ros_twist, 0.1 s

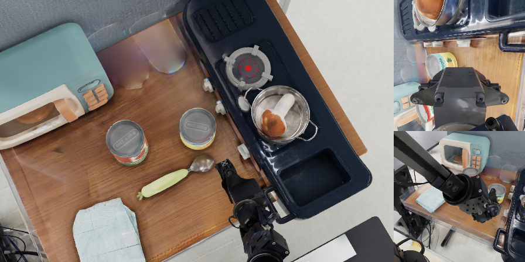R 266 -91 67, 69 -9 -72, -72 1 -70, 38. Camera 160 19 992, 21 -10 -97, -44 -90 0

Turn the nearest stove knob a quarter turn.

twist: {linear: {x: 0.000, y: 0.022, z: 0.031}, angular: {x: -0.04, y: -0.07, z: 0.04}}
gripper: {position: 0.038}
